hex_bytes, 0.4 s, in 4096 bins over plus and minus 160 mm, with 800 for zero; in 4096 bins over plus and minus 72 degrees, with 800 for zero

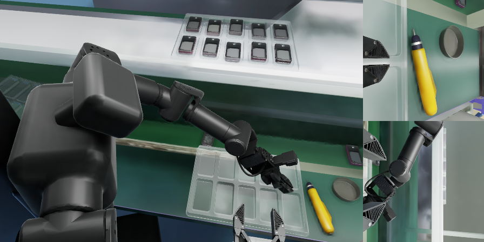R 196 655 298, 18 9 98, 98 0 -18, 71. L 422 966 525, 70 70 -13, -18 0 -98, 12. Camera 1016, 0 73 68, 100 1 0

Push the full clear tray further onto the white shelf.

8008008008008008005AB77B800892800805800FFF
